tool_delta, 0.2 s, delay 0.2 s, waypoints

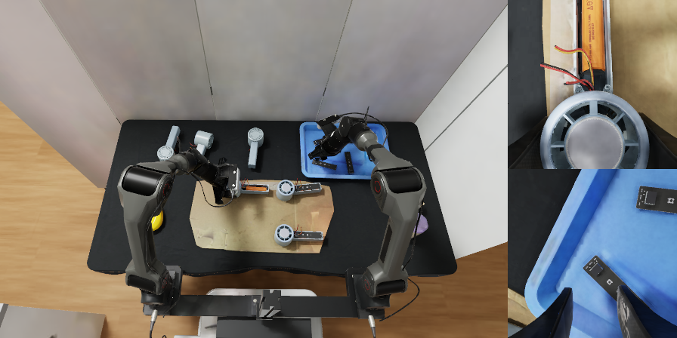R 238 942 543, -21 97 13, 87 12 48, 30. L -72 982 434, 51 86 -1, -4 1 -100, 59. Camera 1013, 0 89 46, 100 0 0

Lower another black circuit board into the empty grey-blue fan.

R491511499510509462501 L500501502499499500459
